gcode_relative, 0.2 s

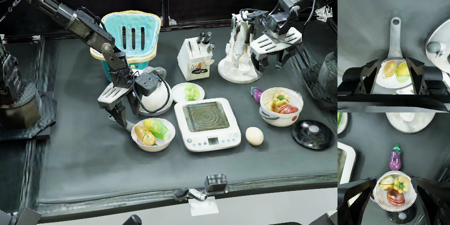R -21 -228 124, 16 6 -99, 39 -92 1, 58. L -85 167 67, -18 -20 -96, 78 -62 -2, 49. Camera -1005 192 887, 74 -11 -66, -14 -99 0

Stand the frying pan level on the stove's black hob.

T1 G91 G1 X1.6 Y0.1 Z-8.3 A0.1 B0.2 C-0.2 S58.5
T2 G91 G1 X-0.5 Y-0.3 Z0.0 A0.0 B0.0 C0.0 S48.4
